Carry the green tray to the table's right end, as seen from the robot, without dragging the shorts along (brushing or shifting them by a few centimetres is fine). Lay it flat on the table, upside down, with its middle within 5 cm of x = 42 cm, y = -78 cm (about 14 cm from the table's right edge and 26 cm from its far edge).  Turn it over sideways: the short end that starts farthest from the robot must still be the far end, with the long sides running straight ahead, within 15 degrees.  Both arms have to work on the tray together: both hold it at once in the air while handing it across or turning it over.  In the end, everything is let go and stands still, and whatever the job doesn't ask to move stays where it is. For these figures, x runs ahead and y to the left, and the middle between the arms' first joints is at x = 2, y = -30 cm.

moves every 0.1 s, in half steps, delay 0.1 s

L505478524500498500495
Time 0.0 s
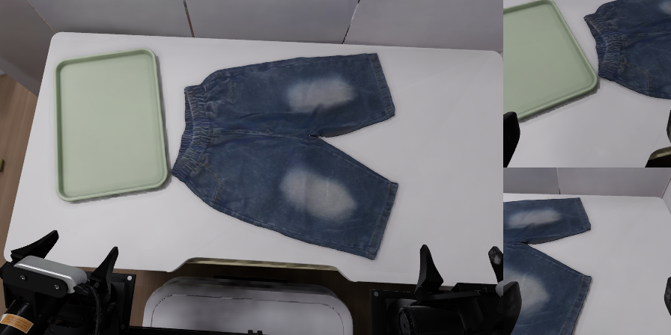C575 R583649256506546589600496495100 L434655260523559577596496474100

L511454550498496500495
L510442572496494500491
L512442582494496500494
L510458568494496500500
L504472570488496498493
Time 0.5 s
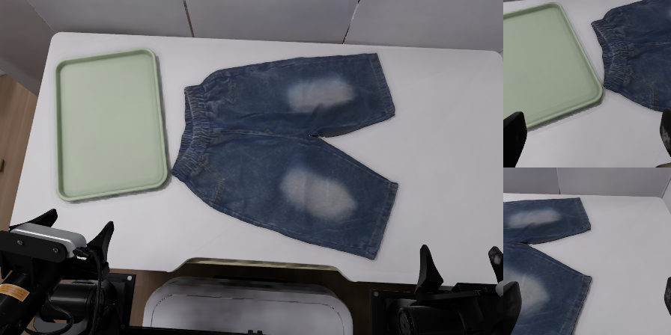C575 R583649256506546589600496495100 L434649270519564575598497479090

L502482578482498498493
L502488566484498496500
L494496570484496496492
L484504574482494496493
L478510586480494494500
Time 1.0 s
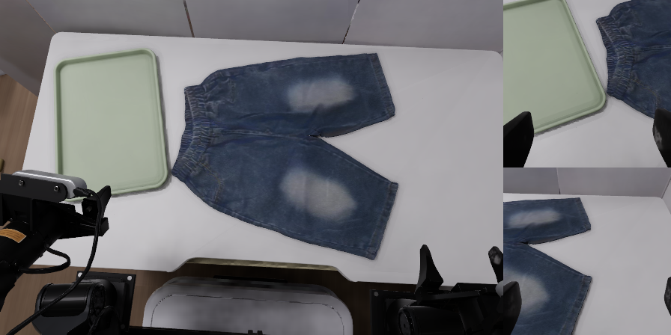C575 R583649256506546589600496495100 L433647284517575565598493483077

L488504564488496494500
L485508562490496494493
L478514568488494492493
L472520579484494490500
L468526581484494490493
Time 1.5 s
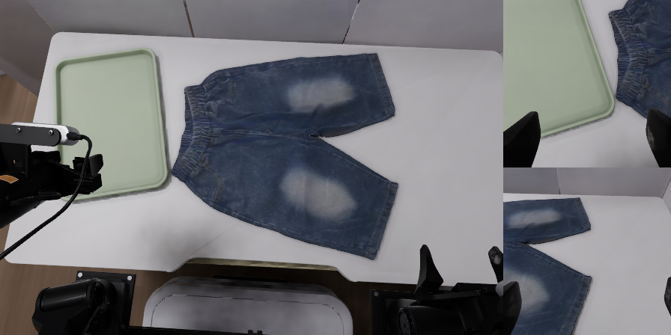C575 R583649256506546589600496495100 L429650295517581556598487488071

L464532577486492490494
L460536575486492490500
L473526553492494492500
L473526549494494492494
L467532551492494490494
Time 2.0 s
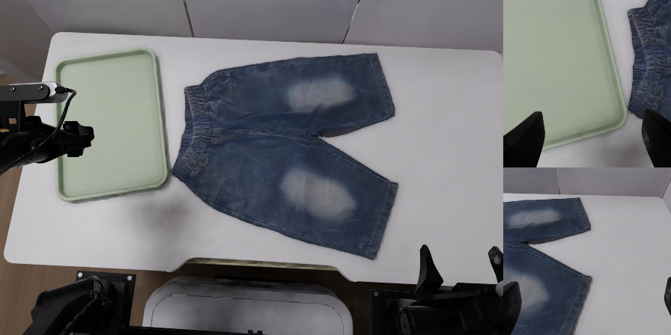C575 R583649256506546589600496495100 L422658309520586546598480495063

L459542561490492490500
L471530545494494492500
L469534541494494492495
L463540543494494490495
L455552549492492488500
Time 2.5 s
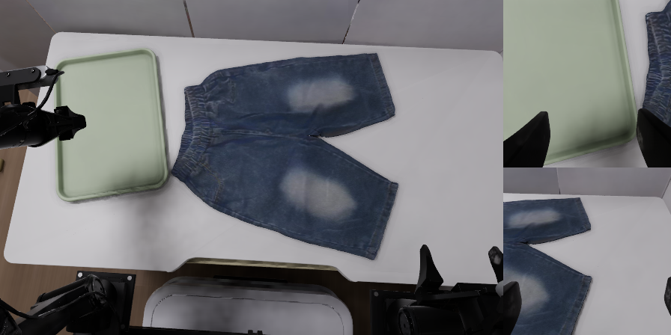C575 R583649256506546589600496495100 L415666317523588541597475501057

L467538537496494492500
L467540533496494492495
L463546533494492490495
L457554537494492490500
L467542529496492492500
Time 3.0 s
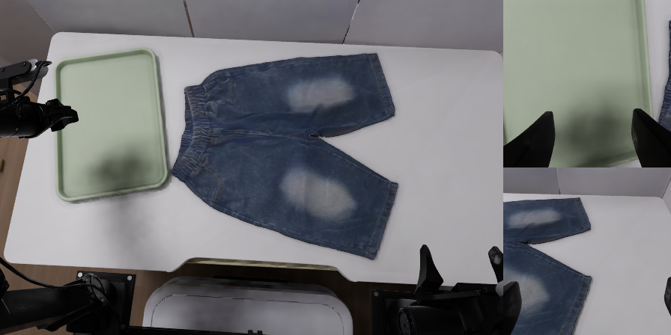C575 R583649256506546589600496495100 L406678323527589535594468508051

L471536523498494494495
L476530519498494494495
L476530519498496494500
L480526518500496494500
L484522516500496494500
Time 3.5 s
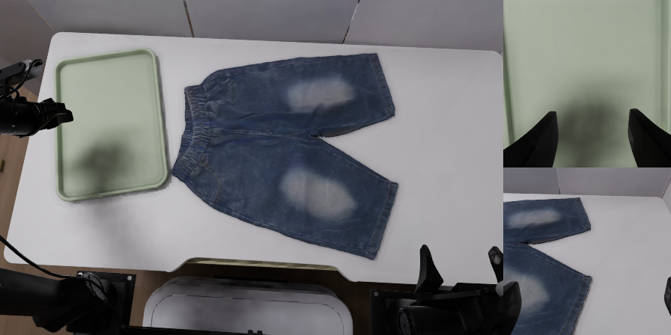C575 R583649256506546589600496495100 L401685326530590533593465512046

L488518514
L490514514
L490514514500498498500
L490514512500496496500
L490514512
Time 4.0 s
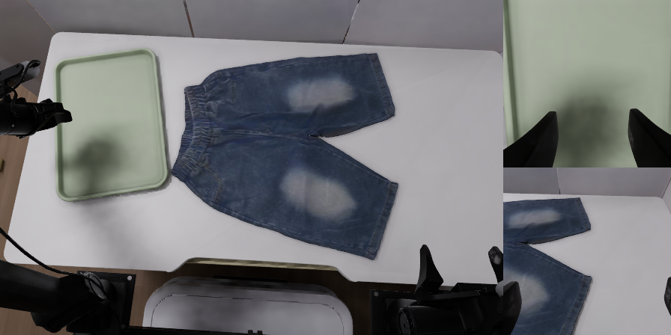C575 R583649256506546589600496495100 L399688327531589533592463514046

L492508510
L496504510
L498500508
L500500508
L500500508
L500500508
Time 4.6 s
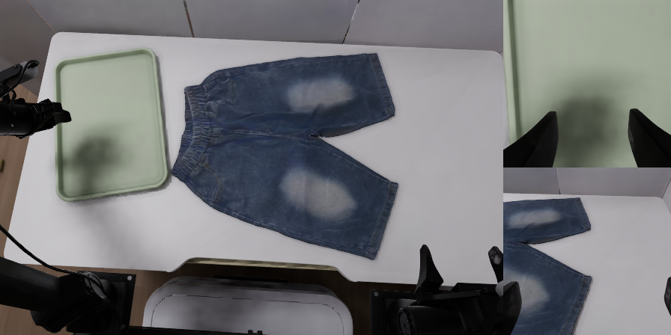C575 R583649256506546589600496495100 L398689328531589533591462515046

L500500506
hold
hold
hold
hold
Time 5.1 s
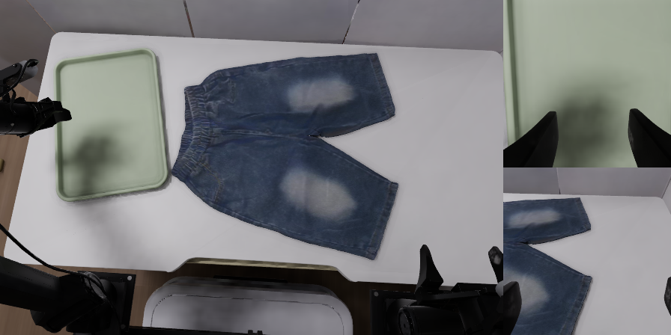C575 R583649256506546589600496495100 L398690329532589534591462515046

L478520503498500502500
L458542507496502502500
L462538505
L458544505496502502494
L452550507494502504494
L462538505496502504500
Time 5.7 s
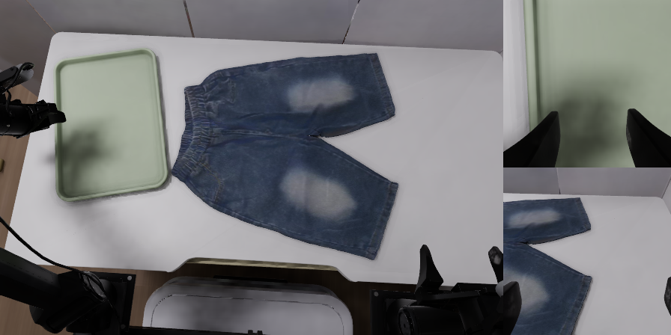C575 R583649256506546589600496495100 L391697330532589532591462516043

L462542503496502504500
L462542503496504504500
L466538503496504504500
L476538501496504502493
L486536502496504502493
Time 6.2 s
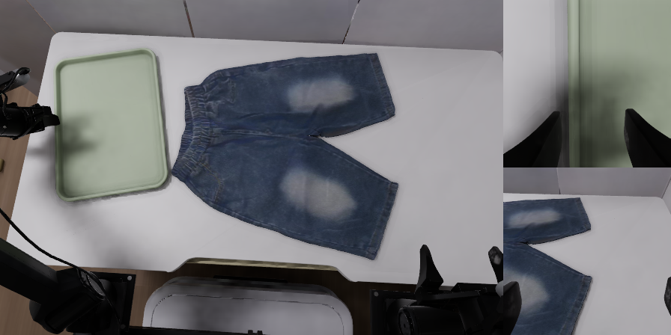C575 R583649256506546589600496495100 L383705332531590530592463516039

L492528504
L498524504
L502520504
L504520504
L506518504
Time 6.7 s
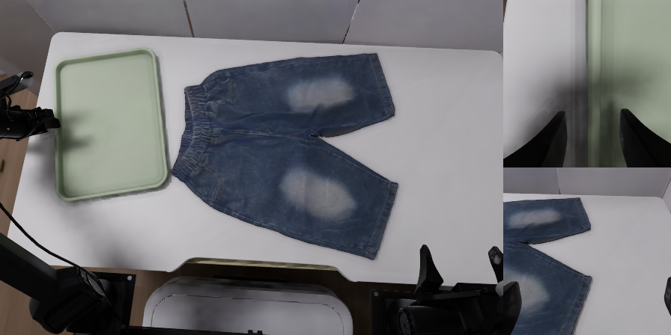C575 R583649256506546589600496495100 L382711333530591529592464517034

L508516504500502502493
L512514504500502500493
L514512504500502500493
L514512500
L514508500
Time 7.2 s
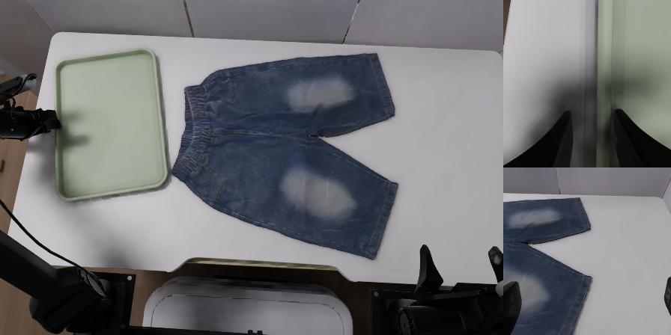C575 R583649256506546589600496495100 L381714334529591530592465516026

L514506496
L514504496
L512504496
L512504496
L510502496498502498476
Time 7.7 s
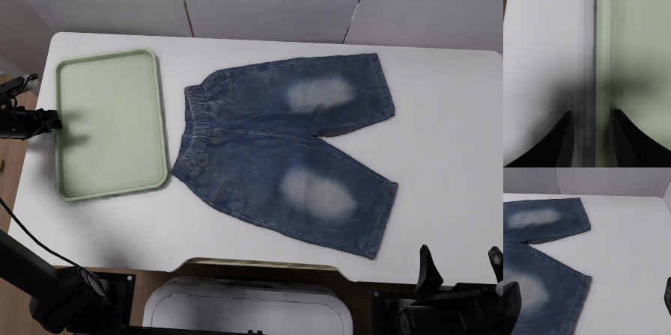C575 R583649256506546589600496495100 L382714334529591530592465516025

L508502496498502500476
L502502498498500500489
L498504496498500500492
L498504496498500500492
L498504496498500502492
L498504496
L498504496
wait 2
R482480518492494508494 L502470496498502492492
R461460535484490516494 L506438494496506484492
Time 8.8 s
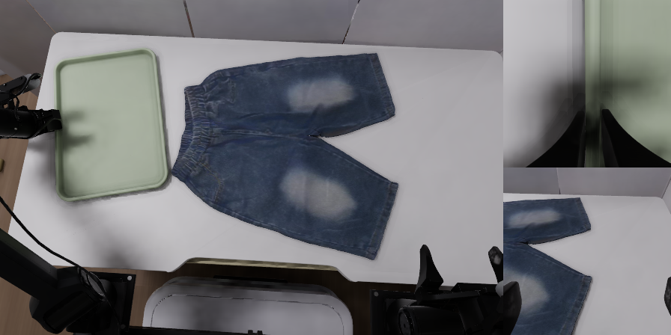C575 R582648256506546588600496495098 L383714334530591529592464516010

R445444557477486523490 L520418492497508478492
R436438571475484527493 L536404495499510476492
R440446579477486527490 L558410501503508476492
R446456579481488524493 L570420506505506476492
R454466573483492522500 L576432510505504478492
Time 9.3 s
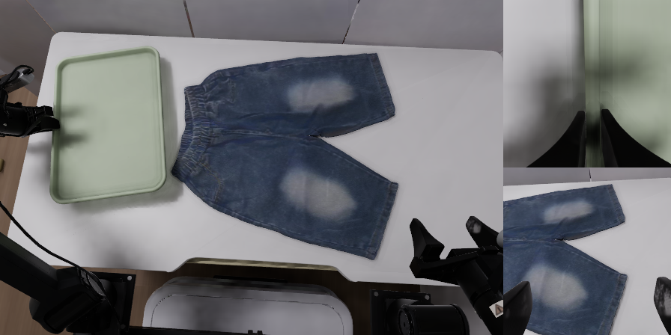C575 R572639267489561579599513504083 L387705331540589522589457512009

R462474565488494518495 L592442510505504478492
R469482561490498516500 L602446510505504478492
R477486559490500512500 L608450511507504478492
R487490542494500506500 L578454510506502482492
R485492538496498506500 L576456512506500482492
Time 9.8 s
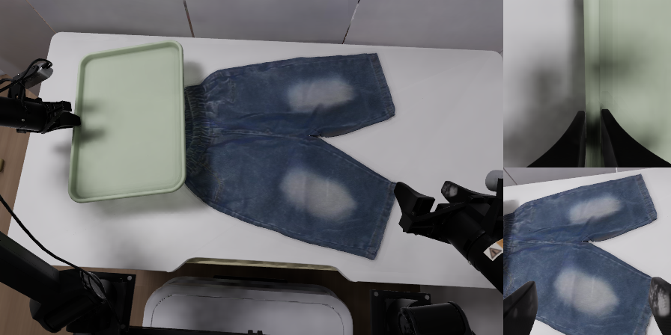C575 R564634280478567571597525505077 L405700331549585519585448509009

R481492540494498508500 L580454514508500482492
R479492548494498510500 L596452514508500480492
R485494536496500508500 L576456516508500482492
R483496538496500510493 L576456516506500482492
R483496544494500510493 L580454516506500482492
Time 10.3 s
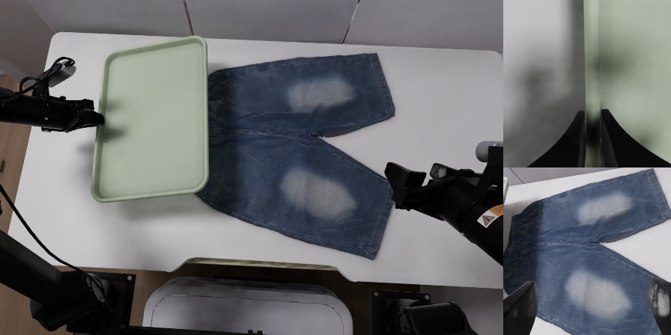C575 R561634285474569567595530505075 L417698331555582519582443507009

R479496552494498512500 L594452514506502482492
R485496540496498508500 L574456514508500484492
R487498540496498508500 L576456512508500482492
R485500544496500508500 L582454514506500480492
R483502552494500510500 L596452514506502480492
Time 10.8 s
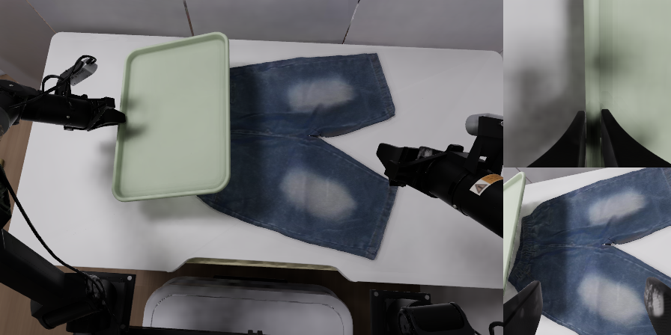C575 R558634293469571563593537504070 L430696331559579518579439506009

R487500540496500508500 L576454514506500482492
R485502540496500508493 L576452512506500482492
R485506544494500508493 L582452512506500480492
R483504552494500510500 L596450514507500478492
R487504540496500508500 L576452512506500482492
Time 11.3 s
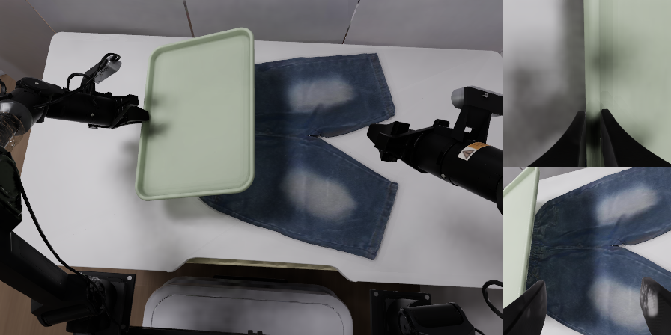C575 R554636302465574557591542501064 L446694331565574516575434504009

R487506540496500508500 L576452512506500482492
R487508544496502508500 L582450512506500480492
R485510552496502510500 L596448512507502478492
R489506538498502508500 L576450512506500480492
R489508538496500508494 L576450510504500480492
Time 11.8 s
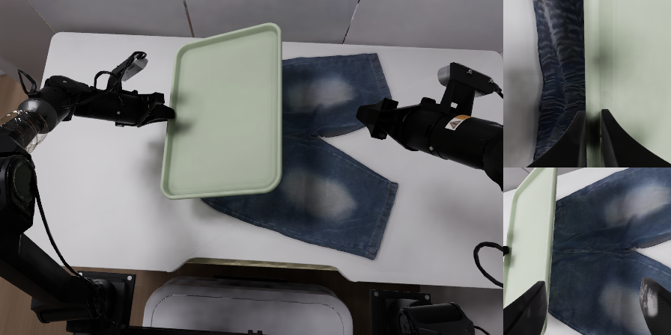C575 R551638309461574554588548498064 L461691331570570515571429501009

R487510540496500508494 L582450512505500478492
R487512544496500508500 L590450512505500478492
R491510534496502506500 L576452512504500480492
R491508532498502506500 L566454514504500480492
R493508530498502506500 L560454515506500482492
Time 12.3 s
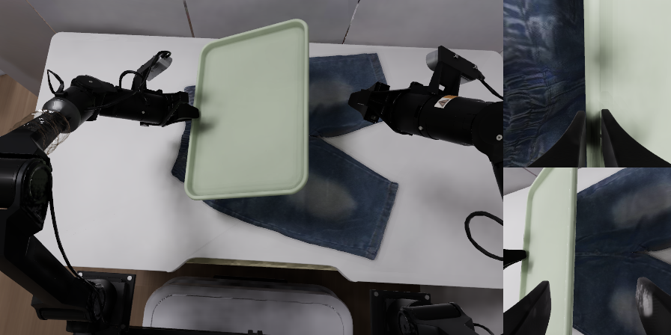C575 R549640314458575551586551496058 L472690331573567514567426500009

R491508530498502506500 L558454517506500482492
R493508528 L552454517506500482492
R495506524498502504500 L546454515504500482492
R495504522 L540454515504498484492
R496504518500500504500 L538454515504498484492
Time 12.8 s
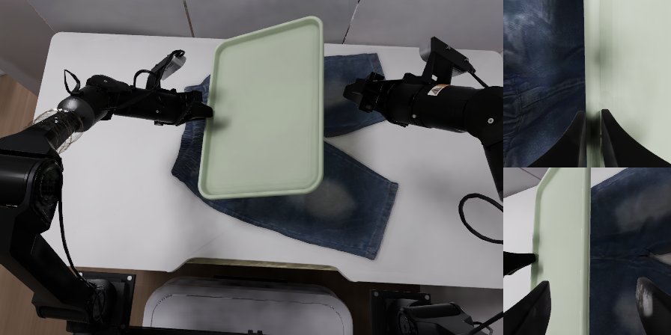C575 R548642319456575550584553494058 L479689331576564513565424500009

R496504516500500504500 L536454515506500484492
R496504516500500504500 L536454515506500484492
R498504518 L534454515504500484492
R500502514 L530456515504500486492
R502500512 L524456515506498486492
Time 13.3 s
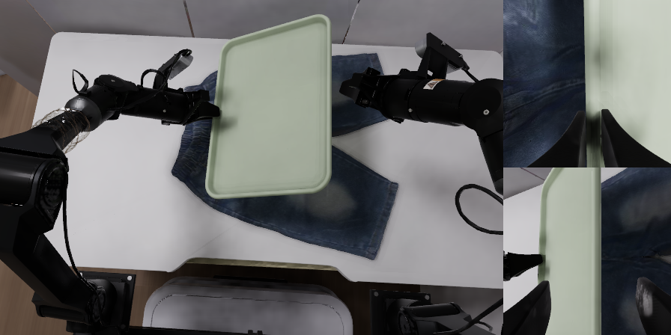C575 R546643321454575548583555493058 L483689331577563513564423499009

R502498510 L520456512504498486492
R502498508 L518458512504498486492
R502500508 L516458510504500488492
R502500508 L516458510504500488492
R502500506 L516462508504500488492
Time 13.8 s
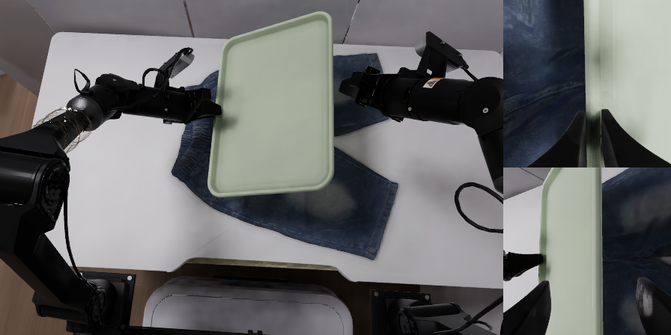C575 R546643321454574549583555494058 L484688332577562514563422500009

R502500504 L512470504504500490492
L508478500502502494492
L504488498
L502496498
hold
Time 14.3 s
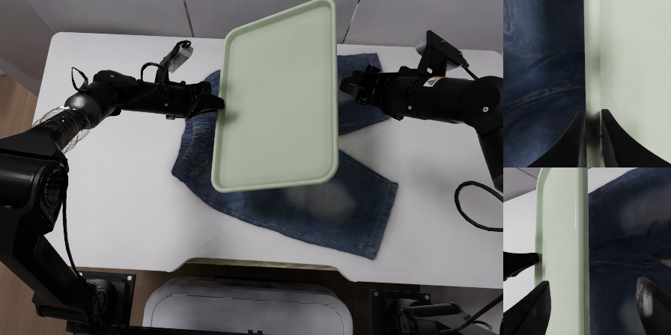C575 R546643322454574549583555494058 L486683333580558515559419499009

hold
hold
R484518518500502502488
R465534535500502502488
R469532529500502502494
R465534527500502502493
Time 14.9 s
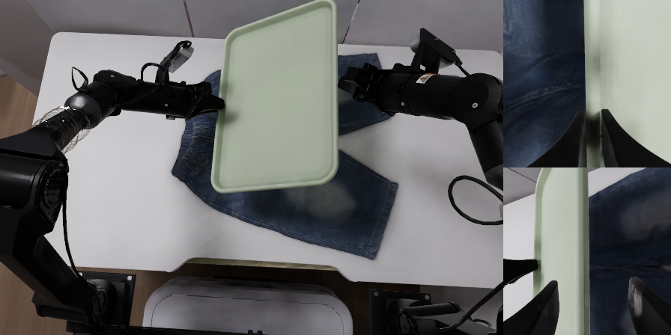C575 R545646325455574550583555494047 L486683333580558515559419499009

R467532525500502502493
R469530521
R474530517498502500493
R476526515498502500493
R480524514
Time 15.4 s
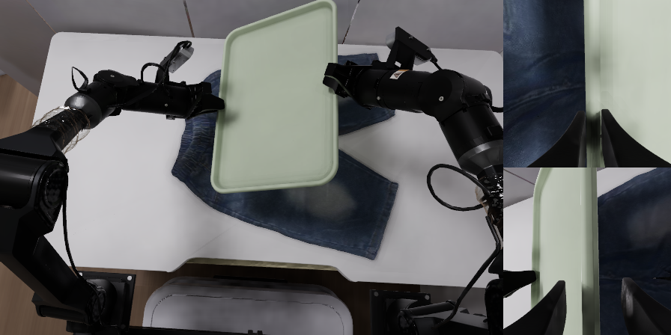C575 R539652331455573551583556493035 L486683333580558515559419499009

R486516508
R490512508500500500494
R488512506500500500494
R488512508
R486512506
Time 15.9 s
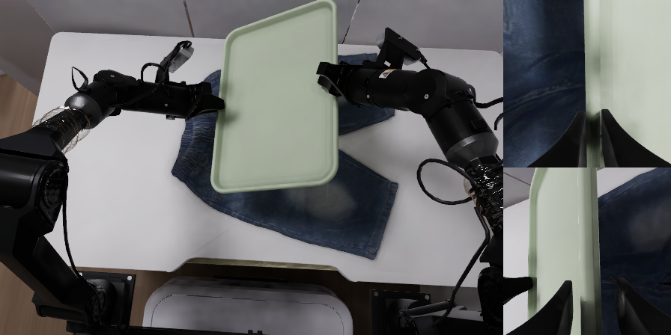C575 R537656333455574551583556492028 L486683333580558515559419499009

R486512506
R486510506
R488506502500498500494
R492502500500498500494
R492498498
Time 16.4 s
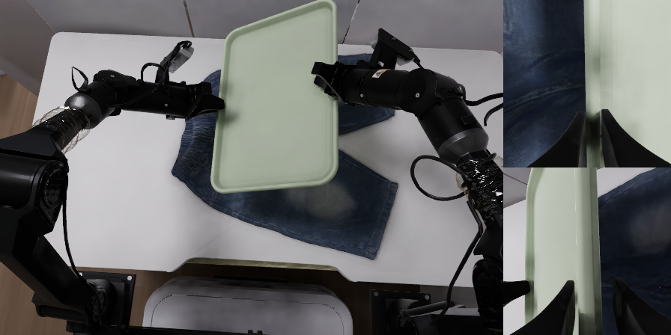C575 R536658334455574551583556492024 L486683333580558514559419499009

R494498498
R494498498
R494500498
R494500498500498500477
R496500498500500500477
R500502498500500500488
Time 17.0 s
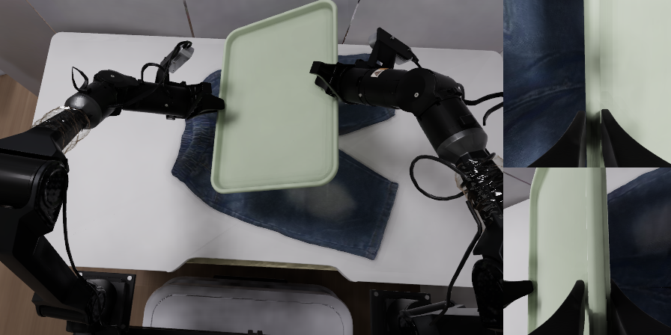C575 R535658335455573551582557492012 L486684333580558514559419499009

R502504496500498498488
R502504496502496496489
R502504496
R502504496
R502504498
R502504498
R502504498
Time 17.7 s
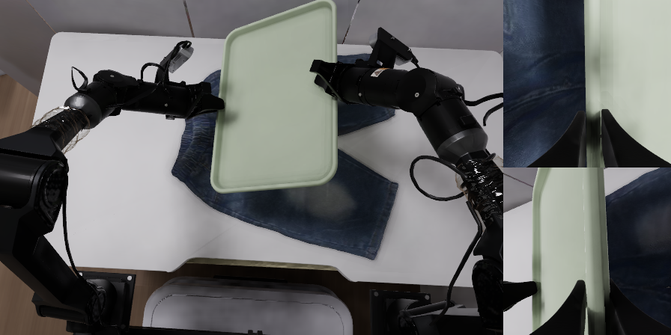C575 R535657335454573551581558491012 L486684333580558515559419499009

R502504498
R500504498
R500504498
R502504498
R502504498
R500504498
R500504498
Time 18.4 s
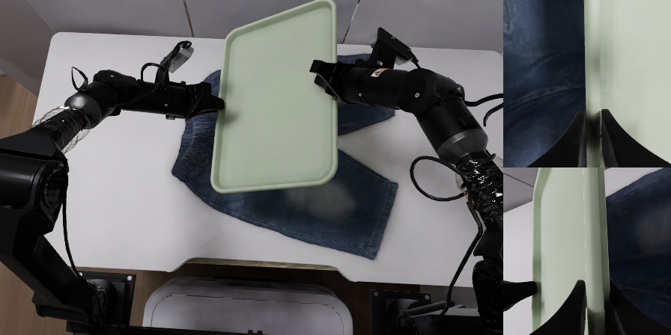C575 R535657335454572551581558492012 L486684333580558515559419499009

hold
L500500500500500500527
L500500500500500500527
L498498500500500500520
R496486504496512512490 L496504500
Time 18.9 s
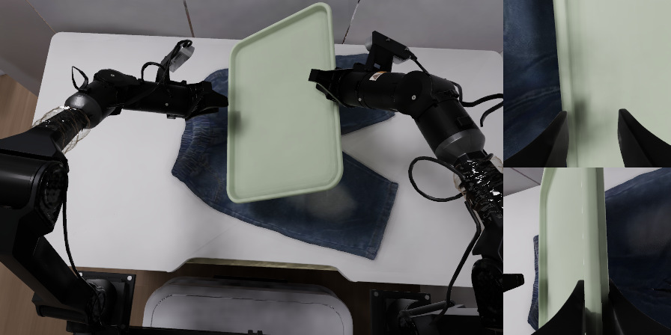C575 R536661333457576549587550499010 L486682333581557515558419498033

R492468512498518518490 L494510500
R492466512500516518490 L494510500
R494470510500512514490 L496510500
R496480506500508510490 L484500496500498502513
R500488504500504504490 L472492493500498502513
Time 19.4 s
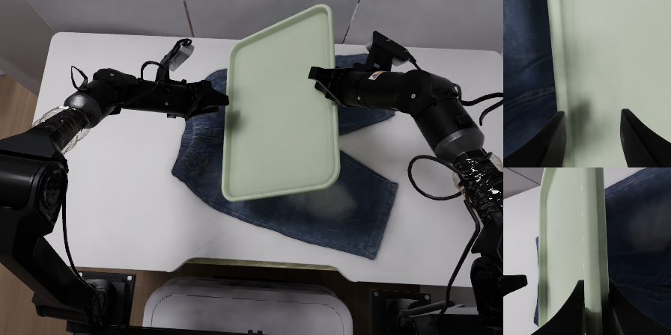C575 R535660334455575549584554494010 L486682333581557515558419498038

R530486499500502490490 L466484489500500502514
R560482495499500478490 L464478489500500502508
R574482494499500470490 L468480487498502502505
R590484494497500464490 L466478483498502500508
R594484492497500462490 L462474479498502500508
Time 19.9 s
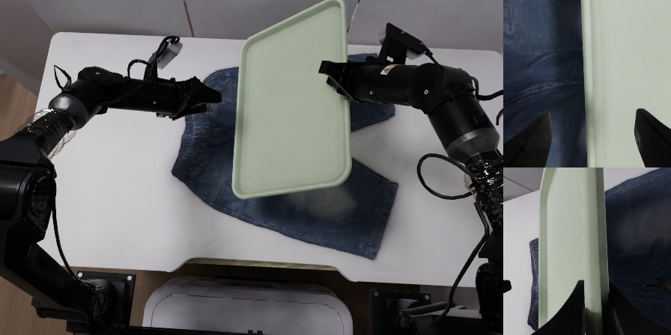C575 R542655334462578550588548493011 L481678332580557515558419498057

R584488492497500466490 L464476481
R586486492497498462490 L462472481498500502508
R590486492495498460490 L458470479498500502508
R578490494497500464490 L464474481
R584490492497500462490 L476486485
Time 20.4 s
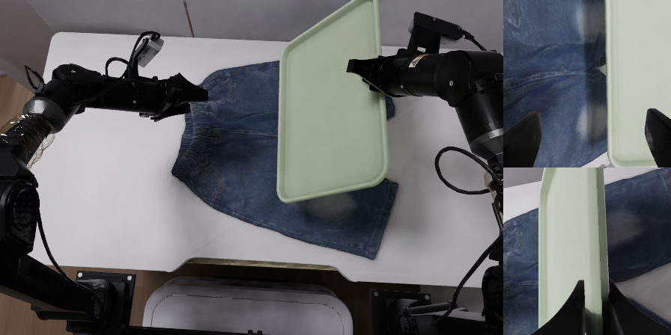C575 R559650333481586548597525493011 L473671329581557515558419498070

R590488492495500458490 L488498490
R572490494495500466490 L494504492
R578490494495500460490 L496504494
R586490494495498456490 L496504494
R598490492495498448490 L496504494
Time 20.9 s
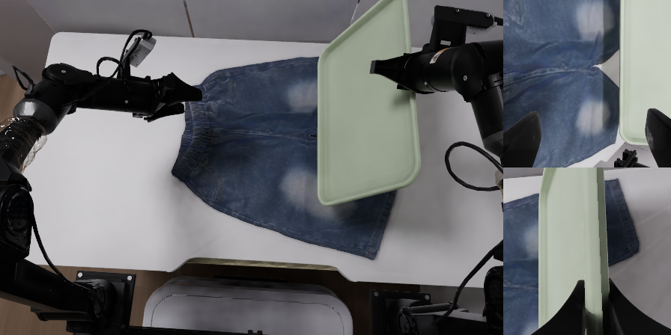C575 R571647331500588547600504492011 L472670329580557515558419498070

R604490492495498446490 L498502496
R604490492493498444490
R602486492493498444490
R600488490493498442490
R598490492493498442490
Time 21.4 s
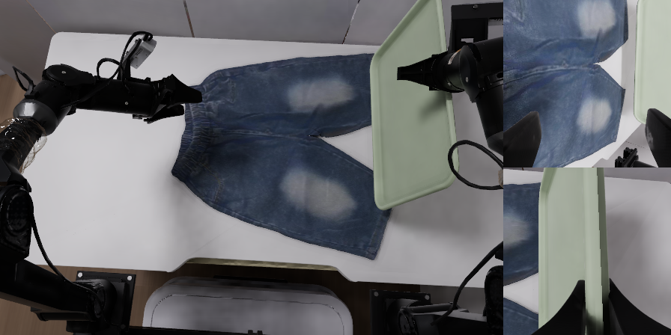C575 R586645331524585546597476492011 L472670328580558515559419498070

R598502490491498442490
R598510490491498442490
R596520494493498442490
R596526496495498442490
R592532498497496446490
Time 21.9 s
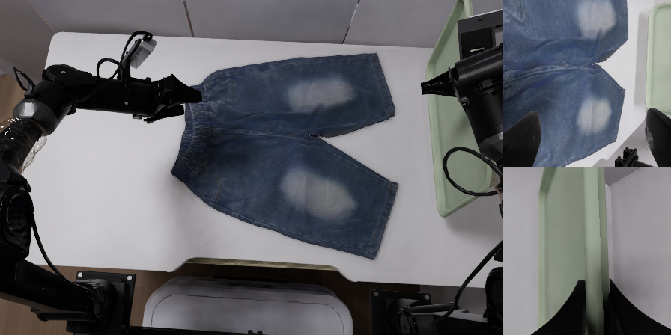C575 R603647329551575542584446494011 L472670328580558515558419499070

R584532498495496450490
R572528500495496456490
R558524501495496462490
R550524503493496468490
R542522501493496472490
